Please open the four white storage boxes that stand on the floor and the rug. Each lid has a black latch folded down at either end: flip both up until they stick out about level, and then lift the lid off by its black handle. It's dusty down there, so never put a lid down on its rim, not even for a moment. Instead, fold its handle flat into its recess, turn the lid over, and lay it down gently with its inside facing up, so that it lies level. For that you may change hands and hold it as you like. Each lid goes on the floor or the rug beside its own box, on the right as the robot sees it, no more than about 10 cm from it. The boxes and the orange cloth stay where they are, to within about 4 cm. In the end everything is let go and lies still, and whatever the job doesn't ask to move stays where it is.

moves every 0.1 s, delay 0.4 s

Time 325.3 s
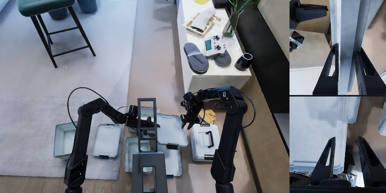C558 R556752353477592467597524498033 L518748351593536492464588469019

R497505496
R498505495
R499505496
R499505496
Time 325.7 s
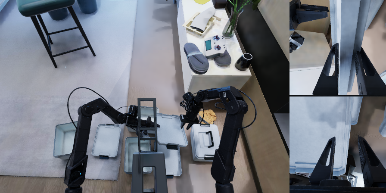C558 R555753354476592469597524497033 L518748351593536492464588469019

R499505496
R499504496
R499504496
R498505497
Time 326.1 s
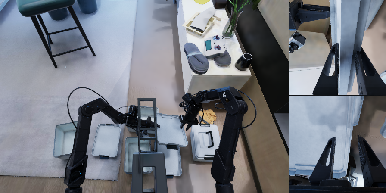C558 R555754353476592469597525497033 L518748351593536492464588469019

R498505496
R499505496
R499505496
R499505496
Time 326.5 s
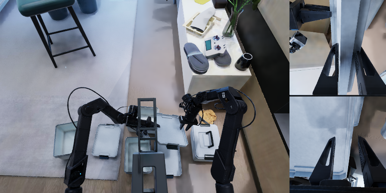C558 R554755353476592469597525497033 L518748351593536492464588469019

R499504496
R500502497499499500466
R500502498499499500466
R500502498499500499480
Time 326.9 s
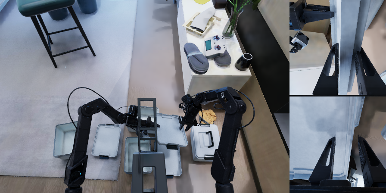C558 R554757352476592469597525497033 L518748351593536492464588469019

R499501497
R499501498
R500501498
hold
